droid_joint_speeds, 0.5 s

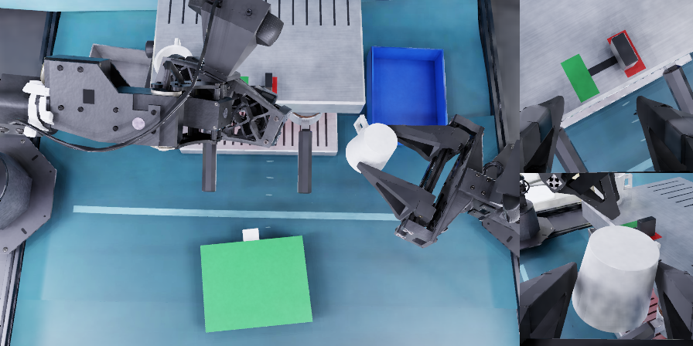R joints 32 -25 58 75 -64 -53, 3 -131 281, 47 88 -3, 88 -47 -2, 47. L joints -3 4 0 34 73 -72, 87 31 255, 51 -28 -81, -46 -89 2, 44. Camera -173 -2 801, 27 1 -96, 2 -100 -1

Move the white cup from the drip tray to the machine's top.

[-0.67, 0.39, -0.15, -0.10, 0.15, -0.13, 0.98, -0.47, 0.15, 0.35, 0.41, 0.30, -1.23, 0.33]
